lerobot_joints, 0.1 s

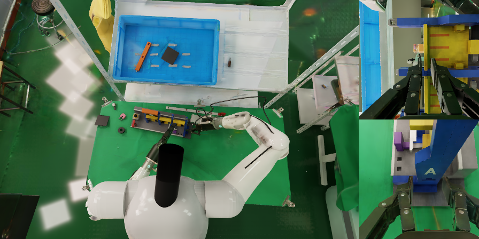R joints 104 -43 -113 69 -33 -40 -5, 398 -107 55, 13 63 -76, 98 -20 0, 42. L joints -21 65 61 -70 -43 52 -153, 383 -17 143, 85 -52 0, -1 -1 -100, 13. Camera 40 -42 1347, 30 -1 -95, -1 -100 1
{"right_j1.pos": 104.4, "right_j2.pos": -42.9, "right_j3.pos": -112.9, "right_j4.pos": 68.9, "right_j5.pos": -32.9, "right_j6.pos": -40.4, "right_j7.pos": -4.8, "right_grip.pos": 44, "left_j1.pos": -21.4, "left_j2.pos": 65.1, "left_j3.pos": 60.7, "left_j4.pos": -70.4, "left_j5.pos": -42.6, "left_j6.pos": 52.5, "left_j7.pos": -152.9, "left_grip.pos": 14}

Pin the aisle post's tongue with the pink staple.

{"right_j1.pos": 104.5, "right_j2.pos": -41.9, "right_j3.pos": -112.6, "right_j4.pos": 68.5, "right_j5.pos": -32.7, "right_j6.pos": -41.6, "right_j7.pos": -5.5, "right_grip.pos": 44, "left_j1.pos": -20.6, "left_j2.pos": 64.2, "left_j3.pos": 61.1, "left_j4.pos": -70.5, "left_j5.pos": -42.1, "left_j6.pos": 53.7, "left_j7.pos": -153.3, "left_grip.pos": 14}
